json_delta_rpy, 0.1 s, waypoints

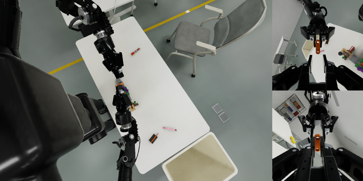R 269 7 370, 30 91 30, 51 -42 75, 12. L 295 56 381, -2 -88 -48, -51 42 -75, 27. Camera 280 -142 846, 11 21 -97, 89 -46 0

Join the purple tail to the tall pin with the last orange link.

{"right": {"position": {"x": 0.6, "y": 0.2, "z": -1.6}, "rotation": {"roll": 0.1, "pitch": 0.7, "yaw": -0.5}, "grip": 0.00}, "left": {"position": {"x": 0.3, "y": 0.2, "z": 0.1}, "rotation": {"roll": -0.2, "pitch": -0.1, "yaw": -0.2}, "grip": 0.29}}
